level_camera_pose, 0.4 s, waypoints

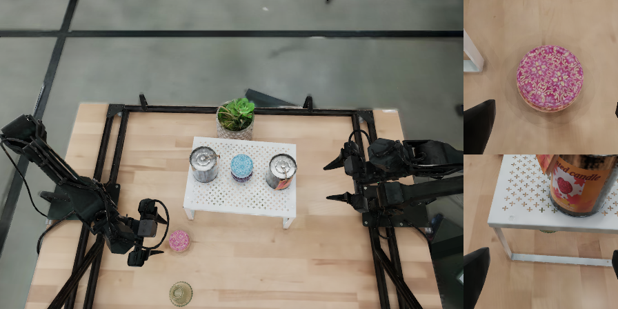R 264 803 301, -74 67 2, 3 2 100, 79. L -206 965 188, 66 75 -5, -8 0 -100, 79. Camera 1041, 0 90 43, 100 0 0
R566701325426567502503502600079 L449741297566575495492500400079

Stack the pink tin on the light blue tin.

R566701325426567502503502600080 L459755297566575495493500400080
